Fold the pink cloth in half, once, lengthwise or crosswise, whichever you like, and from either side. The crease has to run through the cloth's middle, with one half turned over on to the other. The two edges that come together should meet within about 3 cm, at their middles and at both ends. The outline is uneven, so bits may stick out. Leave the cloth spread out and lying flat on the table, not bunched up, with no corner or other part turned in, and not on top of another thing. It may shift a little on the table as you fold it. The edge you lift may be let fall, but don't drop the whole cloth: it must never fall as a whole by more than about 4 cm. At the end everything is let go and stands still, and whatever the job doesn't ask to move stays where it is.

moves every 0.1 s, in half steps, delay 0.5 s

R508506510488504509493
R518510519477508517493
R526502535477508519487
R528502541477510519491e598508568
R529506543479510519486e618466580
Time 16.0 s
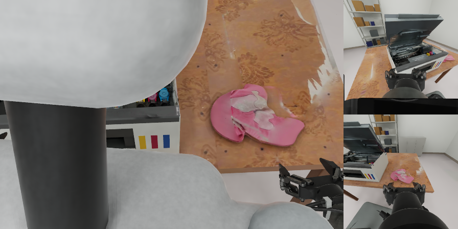C558 R568707349489561578599501513090e566635201 L402700368531556577593498464090e387660223

R524516536475506518490
R525524531475508520485
R529524536478510521489
R529530536479514523483e574452590
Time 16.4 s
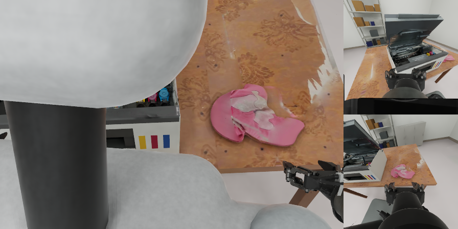C558 R571710351485572568598517504079e575640209 L402700368531556577593498464090e387660223

R529534538481514522488e566456591
R528542541483514523481
R529546543484518525487
R527550543489520528485
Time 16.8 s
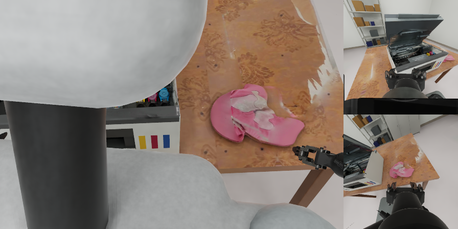C558 R575713358477579557594533492063e595632225 L402700368531556577593498464090e387660223

R526552546493520526491e536462591
R524558540496522523495e530462591
R517560528497518516500
R511552517496514512500
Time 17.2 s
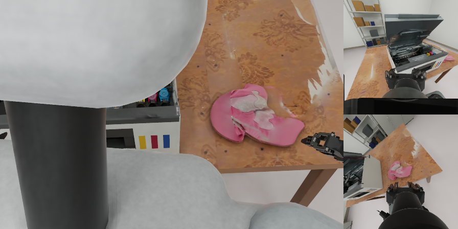C558 R580720365468580550584549476042e607625241 L402700368531556577593498464090e387660223

R507530508498506507500
R504522509501504504500
R506524511502508506500
R503526507500508506500
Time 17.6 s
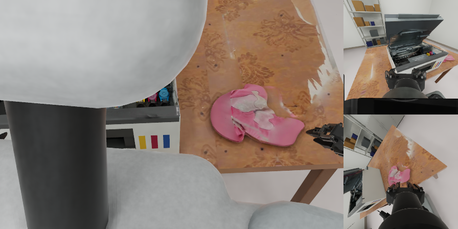C558 R584729375461574554568563463031e613620257 L402700368531556577593498464090e387660223

R505524507500506504500
R502518506501504504500
R502516506501504502500
R503516501499504503500
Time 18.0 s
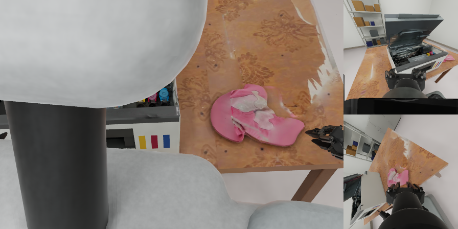C558 R585735378460571558561567459031e615618266 L402700368531556577593498464090e387660223

R501514504501504504500
R504514505501504504500
R502512499
R502508499
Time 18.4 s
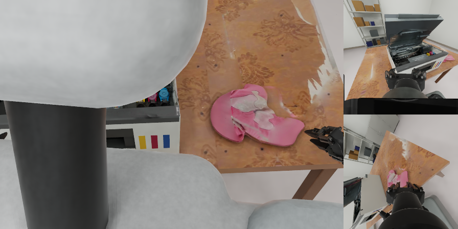C558 R586738380461569561557570457031e616617272 L402700368531556577593498464090e387660223

hold
hold
hold
hold
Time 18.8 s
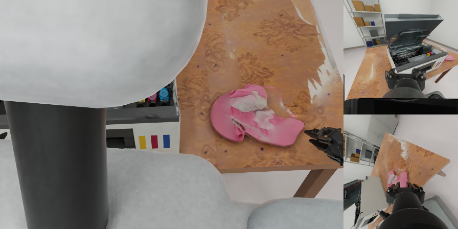C558 R586740381461567562554572456031e616616276 L402700368531556577593498464090e387660223

R502516506504500505500
R503532514509500512500
R503552507509498512500
R498558505509498512500
R492558501508496516500
R489556500511496519500
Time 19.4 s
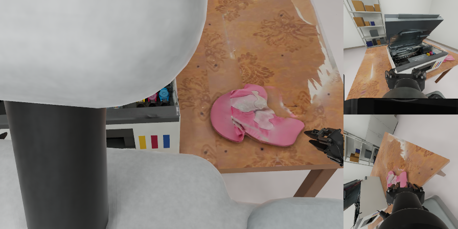C558 R586741382460566563553573457031e616616279 L402700368531556577593498464090e387660223

R485546501506496511500
R482540498e493538505
R479514512e501518485
R485500516
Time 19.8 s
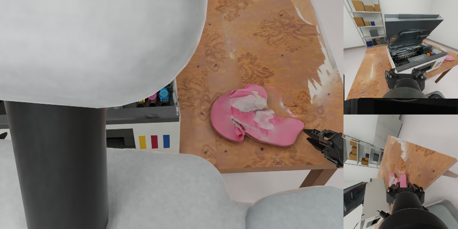C558 R587747386454555570544582464031e614620296 L402700368531556577593498464090e387660223

R486498509
R489498506
R490500508
R489500511e503506484
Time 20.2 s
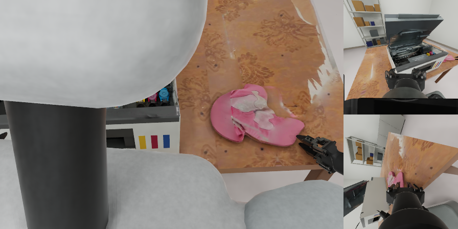C558 R584754387449549571539586468031e610629305 L402700368531556577593498464090e387660223

R485500512e504508482
R488498507
R491500504
R493500503500500500470
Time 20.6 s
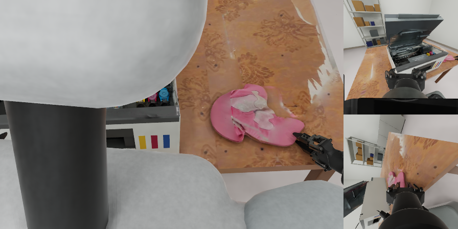C558 R583754389449549571539586468031e611630304 L402700368531556577593498464090e387660223

R496500501500500500470
R496498501500500500481
R498498501500500500487
R499496503500500500487
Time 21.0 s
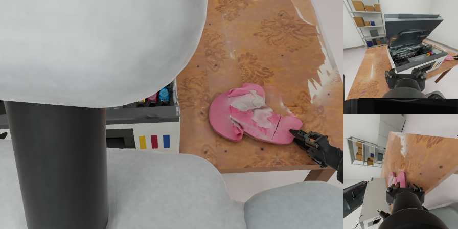C558 R580754391449549571539586468030e611632302 L402700368531556577593498464090e387660223

R499496503500500500487
R499496503
hold
hold
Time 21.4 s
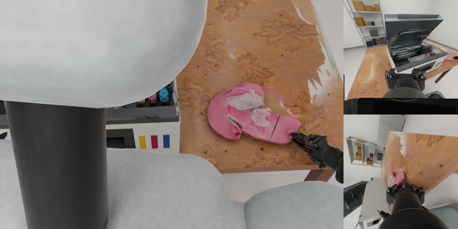C558 R580755391450549571539586468014e611632302 L402700368531556577593498464090e387660223

hold
hold
hold
R498486501492500486490
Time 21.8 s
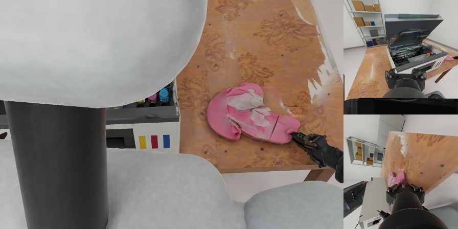C558 R580754391450549571539586468014e611631302 L402700368531556577593498464090e387660223

R498470501485500471490
R495444510488502468490
R496440512488502468490
R490442512488500468490
R486440518488500468490
R479442519488500468490
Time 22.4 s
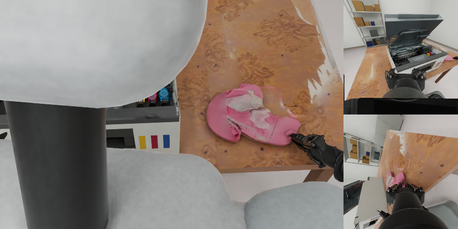C558 R579755390453557568546581463014e612628299 L402700368531556577593498464090e387660223

R475446520488500468490
R478464517494500483490
R483482513
hold
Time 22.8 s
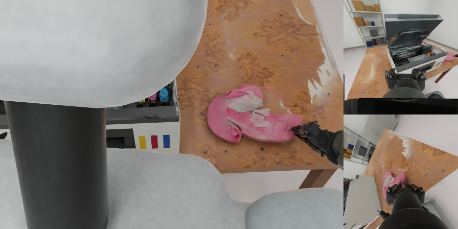C558 R579747390471575559565561454013e615619288 L402700368531556577593498464090e387660223

hold
hold
hold
hold
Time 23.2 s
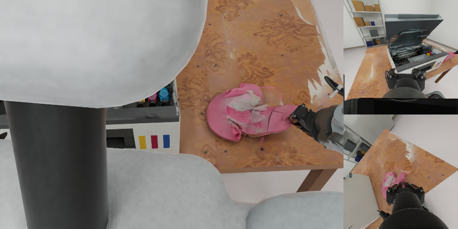C558 R576739393484583554574546451013e616617286 L402700368531556577593498464090e387660223

R494490502492500486490
R487476505488500473490
R461456521489496470490
R458456524489496470490
R457462527487496471490
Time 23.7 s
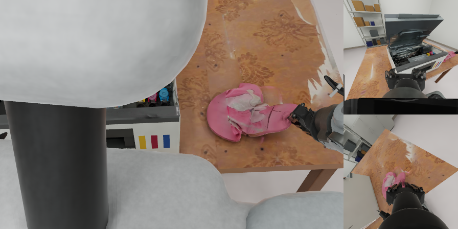C558 R576738393484583554574546451013e615616287 L402700368531556577593498464090e387660223

R456466525487494471490
R455468528487494471490
R454470526487496471490
R453472528486494469490
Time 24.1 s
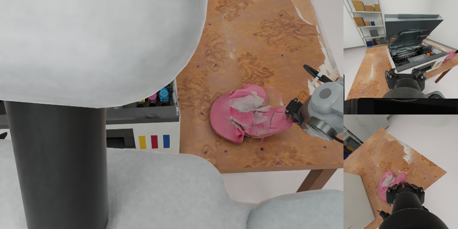C558 R576735392502589545580525445013e614615294 L402700368531556577593498464090e387660223

R453476528486494469490
R451480529486496469490
R451484529486496469490
R447490529486496469490
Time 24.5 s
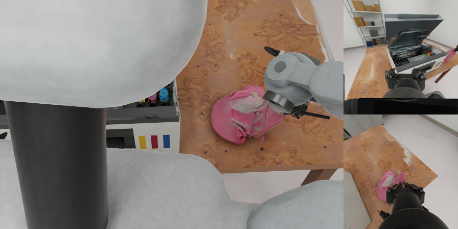C558 R571729395522591534583501444013e608612314 L402700368531556577593498464090e387660223

R445494529486496469490
R434504534486496469490
R428512536484496470490e353522585
R425528534490496480490e370530564
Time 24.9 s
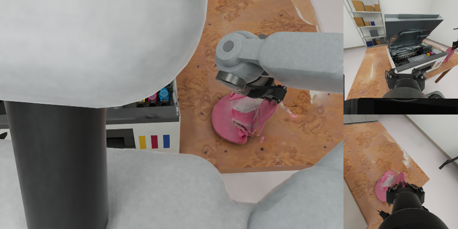C558 R565725398543587524580475446013e593611336 L402700368531556577593498464090e387660223

R432536536495496487490
R452536520497498493490
R461522517499498496522
R467512515499498498522
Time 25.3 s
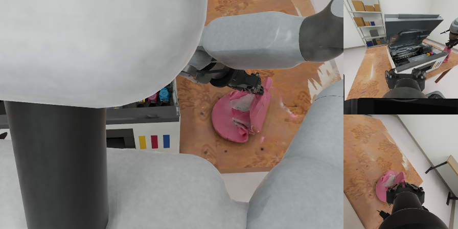C558 R556724403562577515572452450013e572613353 L402700368531556577593498464090e387660223

R466506517503500507519
R464506513506500515506
R471504513508500514500
R480500510506500511500e523514493
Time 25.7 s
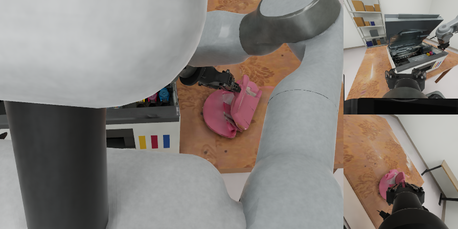C558 R545730408568573513569444453014e553619362 L402700368531556577593498464090e387660223

R477488513510500520500e550502485
R471484509514500531500
R488482509510500522500
R501488504503500507500
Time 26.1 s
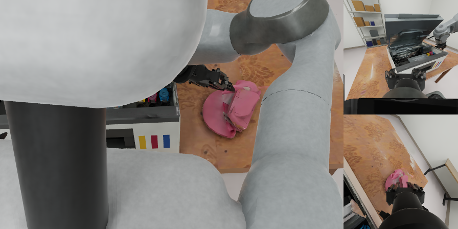C558 R538731411564576515571449452034e551620362 L402700368531556577593498464090e387660223

hold
R496500500
R496500501
R496500501
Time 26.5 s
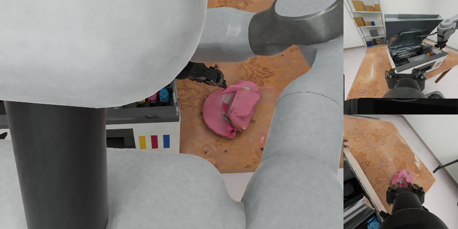C558 R533730413552583521578464449034e558619360 L402700368531556577593498464090e387660223

hold
hold
hold
R518502491506500515500
R538502481511498530500
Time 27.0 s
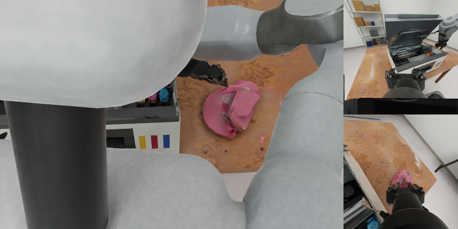C558 R534729414551584521578465448034e562618359 L402700368531556577593498464090e387660223

R561500475512502536500
R562500472512504536500
R558502474512502536500
R555504475512502536500e617520379
R554504478512504536500e602526374
R550510473512504538500
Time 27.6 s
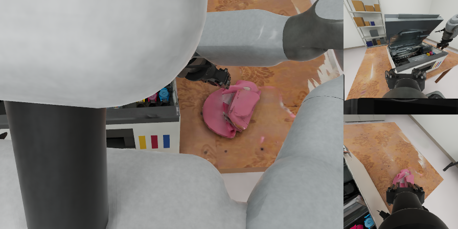C558 R536730412537589527584480449034e573617352 L402700368531556577593498464090e387660223

R548512475512502536500
R548512475511504534500
R544512481511504534500
R542514480511502534500
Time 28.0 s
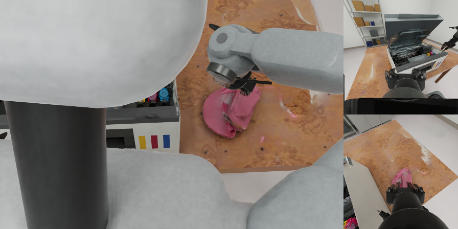C558 R543730409512593535586508450034e596617332 L402700368531556577593498464090e387660223

R541516485511502534500
R540518483509504535500
R537522484509502535500
R533524485508502533500
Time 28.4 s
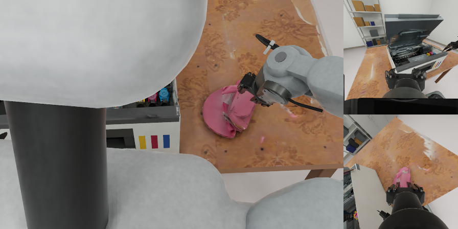C558 R548731406486589544581536453034e609620311 L402700368531556577593498464090e387660223

R529524487504502518500
R521522488504502516500
R510516492507500523500
R515524490503500520500
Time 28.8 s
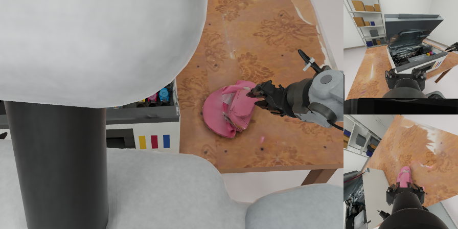C558 R552732404462577551567561459034e614621297 L402700368531556577593498464090e387660223

R511526489504500522500
R504520494508500527500
R507526491503500520500
R507524491499500509500
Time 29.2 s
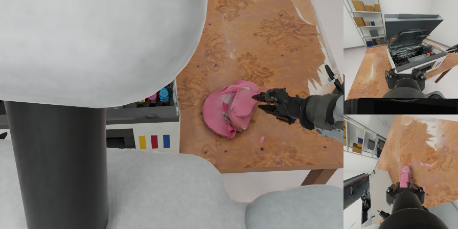C558 R555733403449565556555575463034e614622295 L402700368531556577593498464090e387660223

R503512497
R501506497
R501504497
R501504497
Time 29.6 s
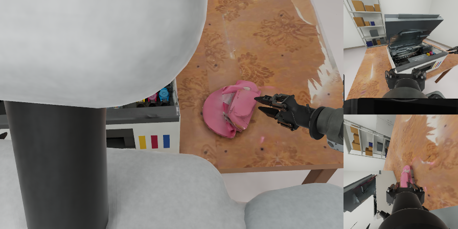C558 R556735403438552559541586468034e613626297 L402700368531556577593498464090e387660223

R501504497
R501504497
hold
hold
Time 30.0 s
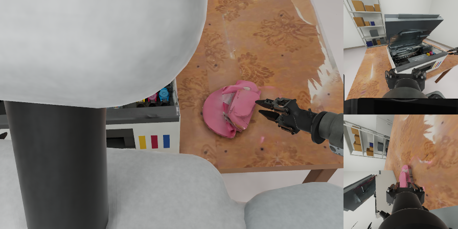C558 R556737402437550559539587468034e612627299 L402700368531556577593498464090e387660223

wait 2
R491510505
R481520511
R481516507
R482512504
R486512508
R483514506
R487510505
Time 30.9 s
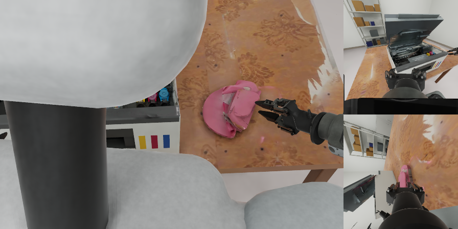C558 R556739403437550559538586468034e612628300 L402700368531556577593498464090e387660223

R491508504
R491506505
R489506506
R488504507
